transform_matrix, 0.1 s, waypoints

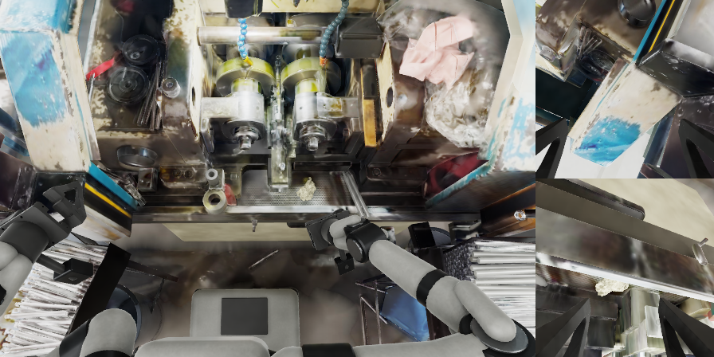R 314 -238 119, 38 15 -91, -38 93 0, 55. L 276 255 472, 77 1 -63, -35 84 -41, 89. Camera 104 -97 1080, 33 0 -94, 0 -100 0
right matrix: -0.844 -0.378 0.382 0.314 -0.345 0.926 0.153 -0.238 -0.411 -0.002 -0.912 0.119; gripper: 0.055
left matrix: -0.529 -0.346 0.775 0.276 -0.535 0.845 0.013 0.255 -0.659 -0.408 -0.632 0.472; gripper: 0.089

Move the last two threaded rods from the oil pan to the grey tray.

right matrix: -0.871 -0.317 0.375 0.319 -0.292 0.949 0.123 -0.275 -0.395 -0.002 -0.919 0.114; gripper: 0.056
